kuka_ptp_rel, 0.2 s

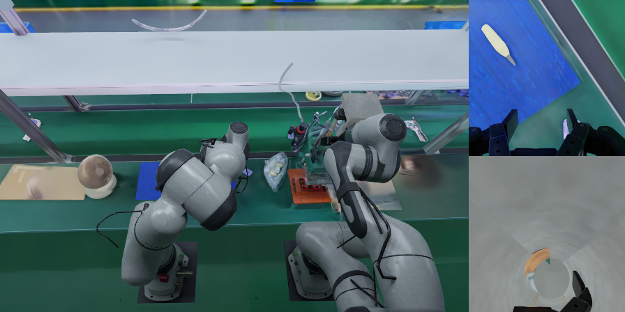R joints -4 -64 -7 -161 -3 125 -8, 343 -361 390, 46 -1 -89, -1 -100 1, 88. L joints 89 -27 -128 -134 -34 146 -70, 410 13 59, 3 4 -100, 84 -55 0, 66. Camera -200 38 1215, 51 -2 -86, -1 -100 2

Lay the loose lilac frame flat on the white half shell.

L: PTP_REL {A1 -0.40, A2 -1.82, A3 -0.26, A4 2.62, A5 -2.47, A6 -1.77, A7 0.34}
L: GRIP(65.8)
